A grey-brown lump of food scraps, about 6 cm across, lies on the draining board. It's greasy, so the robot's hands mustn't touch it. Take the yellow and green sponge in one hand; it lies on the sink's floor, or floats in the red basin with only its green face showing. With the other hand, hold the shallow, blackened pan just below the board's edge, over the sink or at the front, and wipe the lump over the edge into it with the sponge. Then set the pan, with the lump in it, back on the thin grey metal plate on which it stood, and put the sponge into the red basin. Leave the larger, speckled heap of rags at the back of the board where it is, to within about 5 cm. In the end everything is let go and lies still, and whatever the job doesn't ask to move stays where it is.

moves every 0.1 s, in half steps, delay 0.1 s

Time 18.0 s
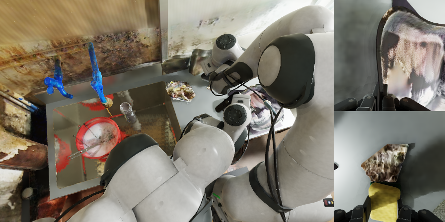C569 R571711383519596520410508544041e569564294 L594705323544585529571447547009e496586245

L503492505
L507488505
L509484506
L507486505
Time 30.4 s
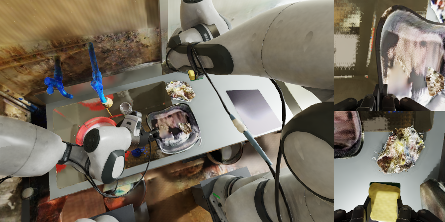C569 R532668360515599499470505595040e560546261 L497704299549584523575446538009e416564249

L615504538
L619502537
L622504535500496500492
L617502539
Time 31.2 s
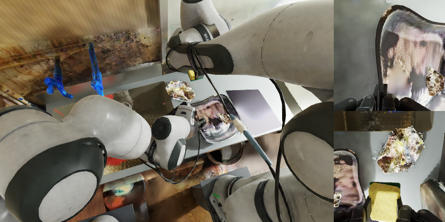C569 R532668360515599499470505595040e560546261 L543705309547584525574446541009e456569257

L618500541
L620498541502496500492
L625496538502496502492
L617496537
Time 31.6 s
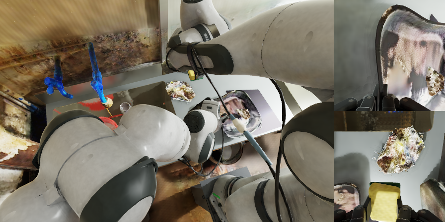C569 R532668360515599499470505595040e560546261 L571706316546585526573447543009e477576253

L609494535500496500492
L583494532
L566496527
L549502520
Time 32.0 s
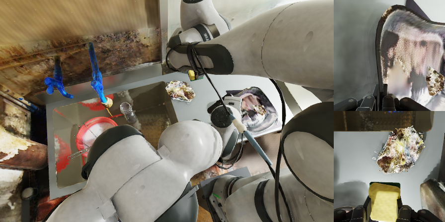C569 R532668360515599499470505595040e560546261 L587707320546585526573447544009e490583248

L544506516
L526514513
L515514509
L507504507
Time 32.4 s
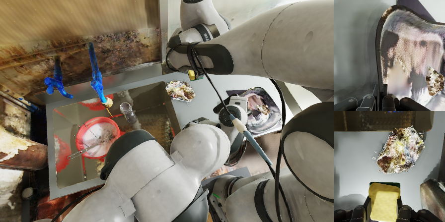C569 R532668360515599500470505595040e560546261 L594711322546585526573447544009e495589248

L505500505
L506500503
L506500503
L504500503502500500516
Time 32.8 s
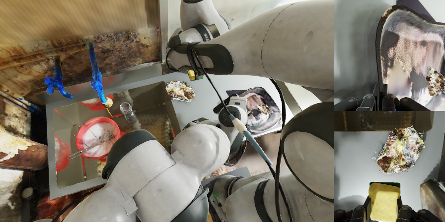C569 R532668360515599500470505595040e560546261 L594711322546585527572447544008e496590248

L504500503502500500516
L504500501500500500515
L500504498498500502507
L487488491
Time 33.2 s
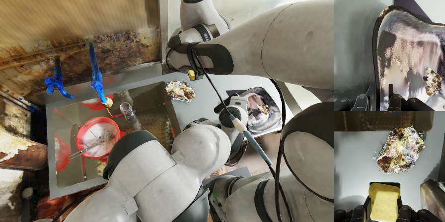C569 R532668360515599500470505595040e560546261 L595710323546584528572446544024e495589247

L478472486
L464440477
L459424472
L462440474
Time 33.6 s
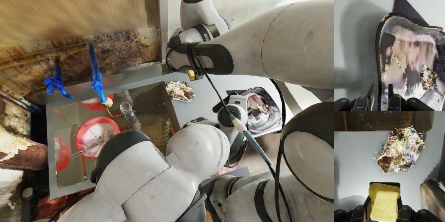C569 R532668360515599500470505595040e560546261 L590702320546584528572446544024e492582246

L471462480
L487490491
L496498497
hold
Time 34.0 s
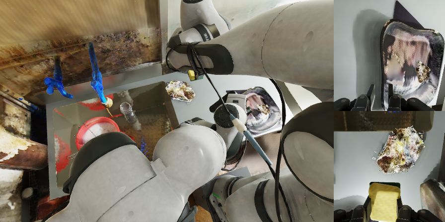C569 R532668360515599500470505595040e560546261 L586695317546585528572447544024e488574242

hold
hold
L476502496
L453502491499500504500
L401498483501502506510
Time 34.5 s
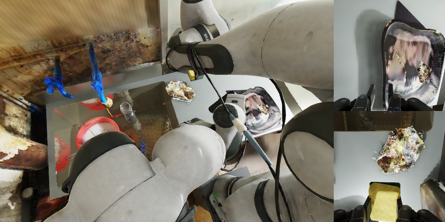C569 R532668360515599500470505595040e560546261 L583696317545585527572447544024e486572243

L372494476500504508510
L351490472500504508515
L351486472500502510507
L359476469500504510513
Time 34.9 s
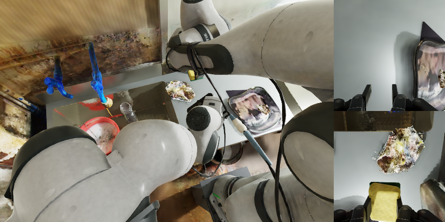C569 R532668360515599500470505595040e560546261 L554694313540588527577452542041e470561241

L362468466500504512507
L361458470499504514512
L366450468501504516506
L374438466501504516511
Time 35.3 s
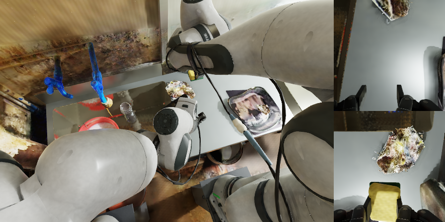C569 R532668360515599500470505595040e560546261 L526686307532591527582459540055e456550227

L374434466501502516506
L380424467501502518510
L384420468502504521505
R487510485502498502490 L386414468502504521508
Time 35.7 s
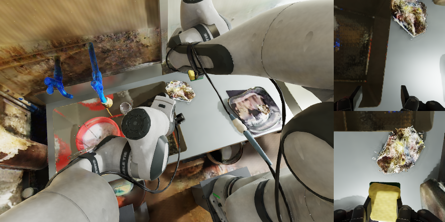C569 R532668360515599500470505595040e560546261 L504673302522593528587468537064e450544202

R473522470501496504490 L388410469500502520500
R448546441502492509490 L390410469500502520508
R431560426504490513490 L388414470501502518505
R421572414505490515490 L383420472499502516507
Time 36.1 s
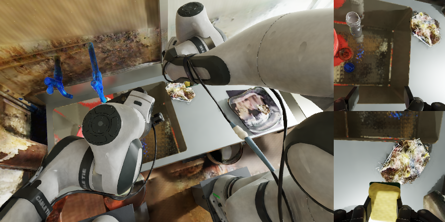C569 R525674352511599501466503594040e560545259 L481655297509595530592480535073e448548171

R421570414505490515490 L380422469497504514500
R420570418505490515490 L378422469495504513506
R418570417505490515490 L378424469496504511500e519542443
R413574420506490511490 L375430470496502509506e524532460
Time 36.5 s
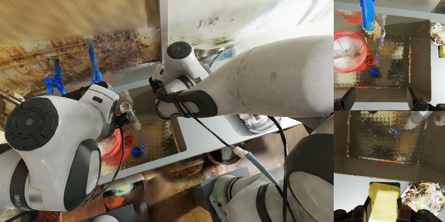C569 R509688334500600506458495591040e557545257 L456638291500596529594490533080e449557154

R413574424506492509490 L373432472496502509500
R408574428507494507490 L371436469495504507505
R408576429507494507490 L373436470493504505500
R404574437507494503490 L379444473493502505500
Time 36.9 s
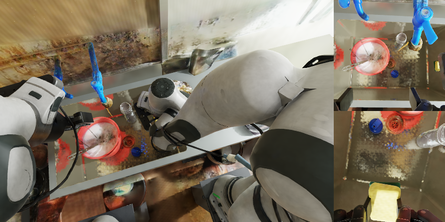C569 R490703317493599510453488588040e546549263 L430624286494596527595497531086e453561149

R403574443508496500490 L386450476493502505500
R398574450511498496490 L420468483493502503500
R393574453511500494490 L445478488
R387570464509504494490 L479490494
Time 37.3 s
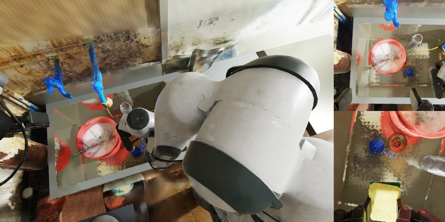C569 R467720302494599516450483585040e524561264 L409615282492597523595501530087e453559152

R382564476508506491490 L493498495
R377552495504510491490 L501502496
R370544500500514490490
R368530520494520489490
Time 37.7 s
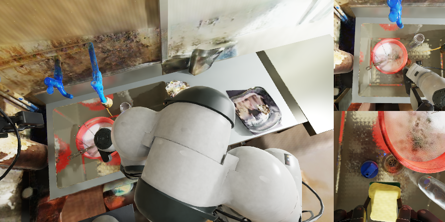C569 R446730298500598520454482587039e508574260 L408615281492597523595501530087e453559153

R370522530490524488490
R383510539488524490490
R395502539487522491490
R427500529491516494490
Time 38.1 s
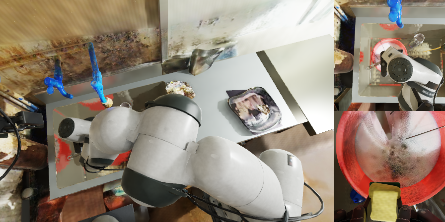C569 R421733305509599514468490594039e499589265 L408615281492597523595501530087e453559153

R450500519493510495490
R479504504496504497490
R492502500
hold
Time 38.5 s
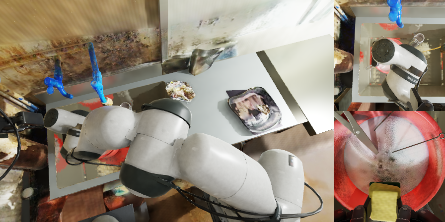C569 R412733308513599510474493596039e496599268 L408615281492597523596501530087e453559153

hold
hold
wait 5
R502526502
R505554505
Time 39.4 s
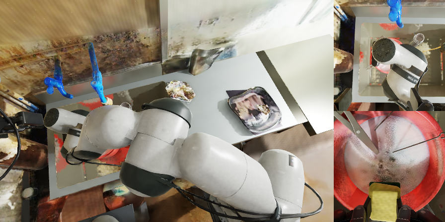C569 R413734308513599510474494596039e496602269 L408615281492597523595501530087e453559153

R508592510
R509608516
R507592516
R504572513
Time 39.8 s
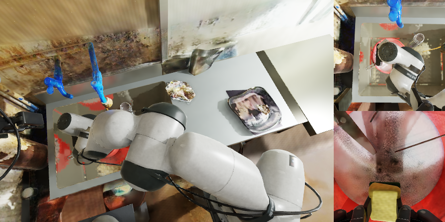C569 R416754310513599509474495596039e494612270 L408615281492597523595501530087e453559153

R500550508
R500544508
R501528506500500500527
R499508506500500500527
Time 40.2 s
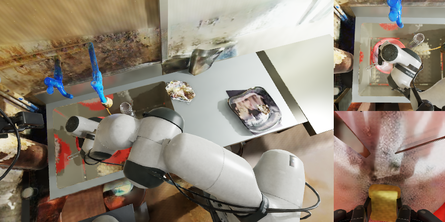C569 R416762311513599509474495596039e494620271 L408615281492597523595501530087e453559153

R497496504500500500527
R498498500500500498520
R500502498500500498511
hold
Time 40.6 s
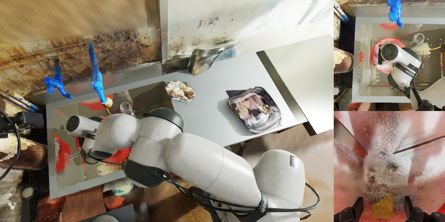C569 R416762311513599509474495596066e494621272 L408615281492597523595501530087e453559153

hold
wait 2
R498482500
R494462499
R493420495500500500505
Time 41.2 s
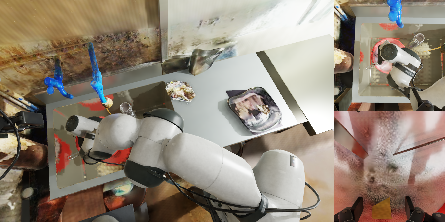C569 R416760311513599509474495596067e494619271 L408615281492597523595501530087e453559153

R492396490500500500505
R494392487500500500507
R494402487
R498434491
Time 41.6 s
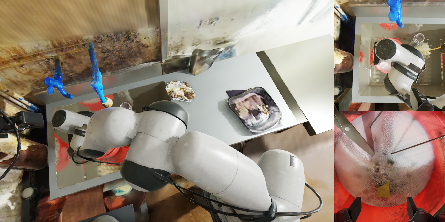C569 R413740310512599509474494596074e495605270 L408615281492597523595501530087e453559153

R499454496
R502482498
R503496496
hold
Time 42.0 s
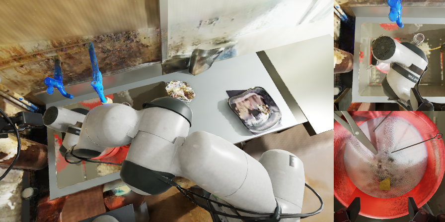C569 R412732309512599509474494596075e497599269 L408615281492597523595501530087e453559153

hold
hold
hold
hold
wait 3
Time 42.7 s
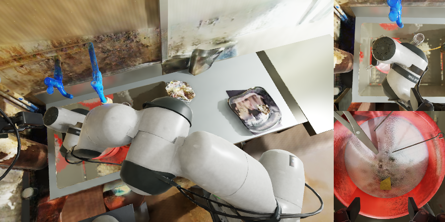C569 R412732309513599509474494596075e497599269 L408615281492597523595501530087e453559153

hold
hold
hold
hold
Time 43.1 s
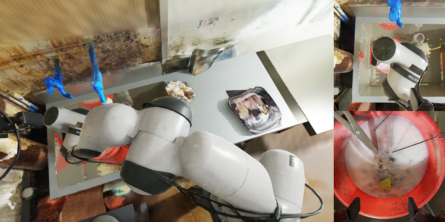C569 R412732309512599509474494596075e497599269 L408615281492597523595501530087e453559153

hold
hold
hold
hold
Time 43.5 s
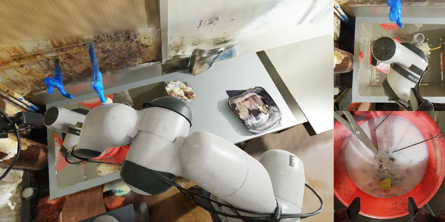C569 R412732309512599509474494596075e497599269 L408615281492597523595501530087e453559153

done
